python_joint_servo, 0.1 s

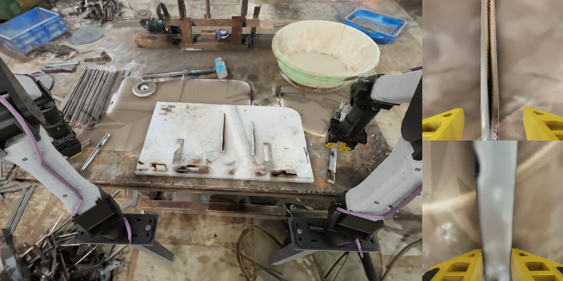R joints -17 100 57 -47 0 4, 271 -373 14, 0 0 -100, -36 -93 0, 22. L joints 38 109 71 -52 -10 -100, 244 518 22, -12 13 -98, 67 75 2, 47. Camera -124 8 607, 57 4 -82, 3 -100 -3
right.servo_j([-0.297, 1.744, 0.995, -0.827, 0.000, 0.069])
right.gripper.move(0.022)
left.servo_j([0.668, 1.905, 1.235, -0.913, -0.174, -1.745])
left.gripper.move(0.047)

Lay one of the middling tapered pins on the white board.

right.gripper.move(0.000)
left.servo_j([0.662, 1.921, 1.223, -0.898, -0.173, -1.740])
